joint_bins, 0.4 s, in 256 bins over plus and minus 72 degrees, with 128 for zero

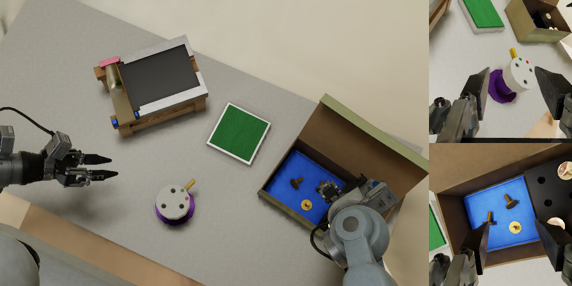R joints -57 25 -5 103 117 -23 44, 413 -345 182, 35 9 -93, -41 -88 -24, 49. L joints 31 -16 74 -109 -79 -23 10, 263 125 213, 46 -74 -50, -48 -68 56, 46. Camera 140 -180 1380, 22 10 -97, 41 -91 0

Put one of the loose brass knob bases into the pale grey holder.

147 136 111 124 126 104 148 117 128 128 128 128 128 128 128 116
